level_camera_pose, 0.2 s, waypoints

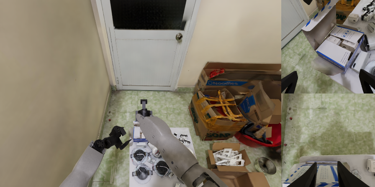R 19 800 507, 1 84 55, 100 0 -1, 30. L -96 845 397, 64 50 58, 56 22 -80, 89. Base. Camera 985, 0 75 66, 100 0 0
R505700377501584555600500499030 L476711349564550558556522420089 B500500500

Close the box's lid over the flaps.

R504704378501583555600500499030
